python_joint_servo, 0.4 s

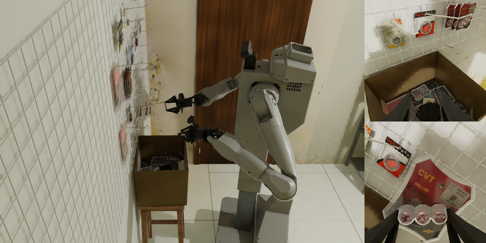R joints -38 -41 61 123 -29 -35 -33, 573 18 1248, 90 42 -7, 39 -76 52, 54. L joints -37 49 22 -146 57 30 -14, 426 275 1247, 92 -29 -28, -30 -95 -1, 32. Torso joints -154. Base. Camera 103 1746 2355, 17 -81 -56, -98 -21 0
right.servo_j([-0.655, -0.712, 1.061, 2.153, -0.504, -0.603, -0.572])
right.gripper.move(0.054)
left.servo_j([-0.653, 0.853, 0.380, -2.549, 0.992, 0.520, -0.244])
left.gripper.move(0.032)
torso.move(-0.154)
base.move(0.000, 0.000, 0.000)

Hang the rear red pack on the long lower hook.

right.servo_j([-0.659, -0.704, 1.062, 2.142, -0.501, -0.603, -0.572])
right.gripper.move(0.048)
